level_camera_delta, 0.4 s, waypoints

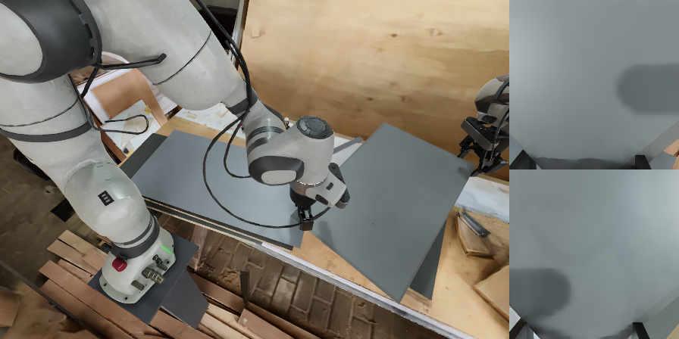R 740 622 547, -8 100 0, -5 -1 100, 74. L 140 632 356, 9 100 0, 5 0 -100, 75. Camera 744, 0 76 65, 100 0 0

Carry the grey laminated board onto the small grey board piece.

R506506538497479505461 L589499449500480495461
